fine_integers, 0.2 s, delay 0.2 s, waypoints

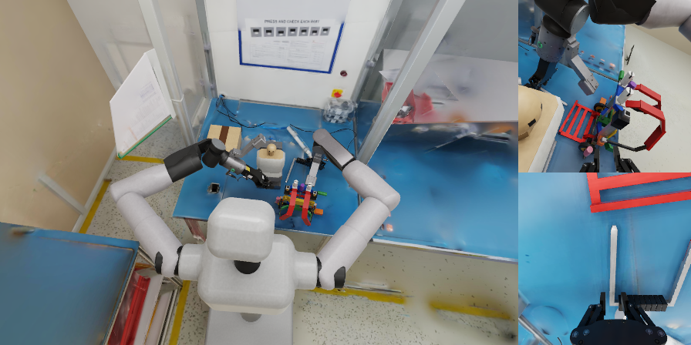R 542 -254 36, 19 -7 -98, 29 96 -1, 22. L 356 -51 183, -12 -81 -58, -91 -13 38, 21. Camera -199 -34 1173, 52 3 -85, 7 -100 1
54181,-25385,3587,4291,29106,-563,2244,35584,-5071,18269,18223,-12938,5217,2085

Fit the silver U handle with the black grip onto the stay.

54390,-25576,2038,4343,29132,-552,2271,35620,-5089,18256,18158,-13043,5248,1990
